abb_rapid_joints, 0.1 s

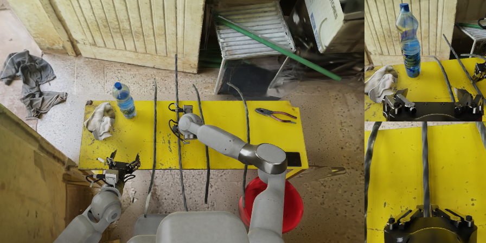R joints 5 71 -65 66 132 -28 47, 586 -5 20, 25 16 -95, 3 -99 -15, 12. L joints 83 -41 -18 -137 -60 34 -40, 422 211 220, 81 -11 -57, -13 -99 0, 88. Camera 68 9 1407, 38 -2 -92, -1 -100 2
T_ROB_R: MoveAbsJ [4.6,71.3,-64.9,65.7,132.3,-28.0,47.0], vmax, fine, tool0;
T_ROB_R: g_MoveTo 12.1;
T_ROB_L: MoveAbsJ [82.7,-41.3,-18.2,-137.3,-59.7,33.7,-40.3], vmax, fine, tool0;
T_ROB_L: g_MoveTo 87.8;

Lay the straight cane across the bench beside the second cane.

T_ROB_R: MoveAbsJ [4.3,71.6,-65.0,65.6,132.1,-27.7,47.0], vmax, fine, tool0;
T_ROB_R: g_MoveTo 42.4;
